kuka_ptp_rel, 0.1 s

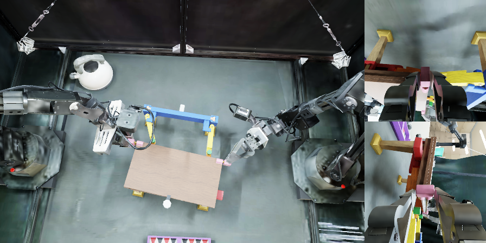R joints -43 15 64 -79 -85 98, -5 -149 129, -58 81 -7, -9 2 100, 26. L joints 19 -15 45 -32 38 46, 38 139 128, -18 -50 -84, 98 -14 -12, 14. Camera -184 -12 924, 35 0 -94, 4 -100 1

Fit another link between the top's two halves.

R: PTP_REL {A1 0.19, A2 0.97, A3 -0.35, A4 0.32, A5 -0.73, A6 -0.13}
R: GRIP(0.0)
L: PTP_REL {A1 -0.47, A2 0.06, A3 -0.07, A4 0.76, A5 -0.58, A6 -0.48}
L: GRIP(0.0)
